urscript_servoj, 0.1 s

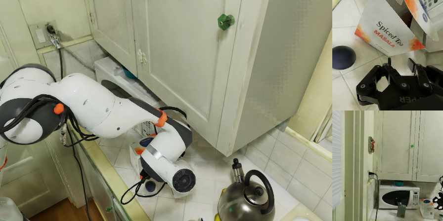R joints -44 25 -3 -120 68 126 -10, 497 -324 70, 59 43 -68, 79 -15 59, 46. Camera -120 -636 944, 67 36 -65, 47 -88 0
servoj([-0.7734, 0.4374, -0.0558, -2.0951, 1.1940, 2.2076, -0.1825])
rq_move(117)

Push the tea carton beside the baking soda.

servoj([-0.7642, 0.4983, -0.0277, -2.0646, 1.2537, 2.2318, -0.2482])
rq_move(116)
